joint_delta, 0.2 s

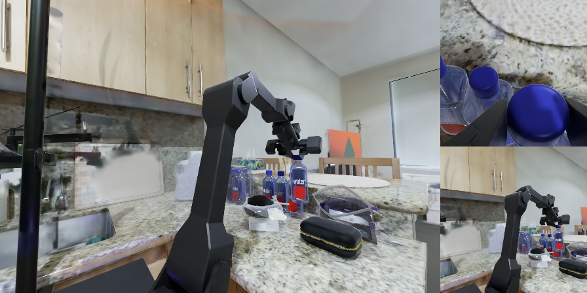R joints 13 108 98 -26 2 1, 532 117 250, 80 15 -58, 18 -98 0, 27. Camera -96 -198 274, 62 78 4, 79 -62 -3

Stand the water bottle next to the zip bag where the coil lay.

R500494492512500502473
